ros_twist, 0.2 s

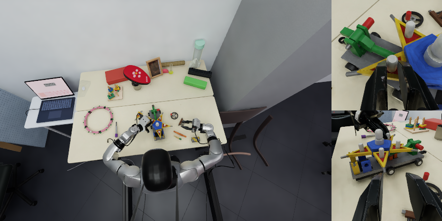R 287 -164 121, 28 95 -13, 96 -29 0, 27. L 339 49 97, 54 -64 -55, -78 -62 -4, 11. Camera 45 -41 994, 38 -2 -93, -9 -100 -2

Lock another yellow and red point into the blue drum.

right_twist: {linear: {x: 0.000, y: 0.000, z: 0.000}, angular: {x: 0.00, y: 0.00, z: 0.00}}
right_gripper: {position: 0.026}
left_twist: {linear: {x: 0.000, y: 0.000, z: 0.000}, angular: {x: -0.02, y: 0.00, z: 0.01}}
left_gripper: {position: 0.000}
